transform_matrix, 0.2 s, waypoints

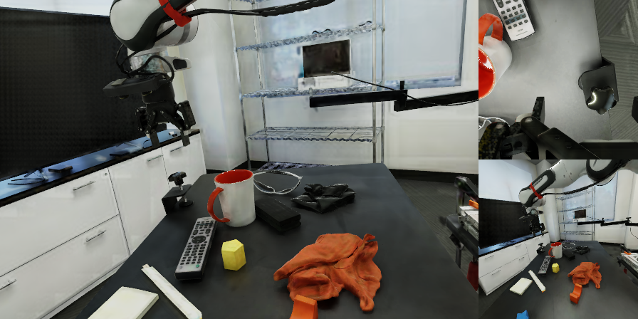R 709 -297 182, -3 -3 -100, 96 -26 -3, 88. Camera 409 415 349, 18 -94 -28, -98 -15 -14
matrix: 0.261 0.965 -0.034 0.709 0.965 -0.262 -0.025 -0.297 -0.033 -0.026 -0.999 0.182; gripper: 0.088

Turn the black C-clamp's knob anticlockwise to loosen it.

matrix: 0.480 0.877 0.013 0.729 0.876 -0.478 -0.056 -0.340 -0.043 0.039 -0.998 0.153
